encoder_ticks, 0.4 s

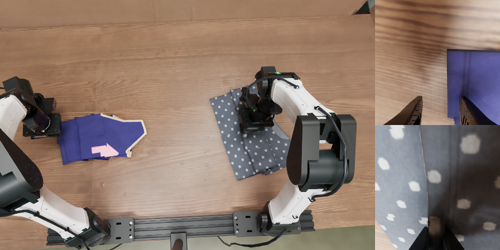R joints -2 112 71 -64 -16 -8, 293 -217 29, -20 25 -95, 5 -96 -26, 12. L joints 25 113 75 -50 -9 19, 313 426 27, -3 13 -99, 10 -99 -13, 35. Camera 68 -11 828, 30 -2 -95, -5 -100 0
2029,3326,2861,1319,1866,1958,12,2331,3336,2897,1475,1948,2269,35

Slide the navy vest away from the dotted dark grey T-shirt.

2029,3326,2861,1319,1866,1958,0,2273,3246,2924,1371,1944,2198,40
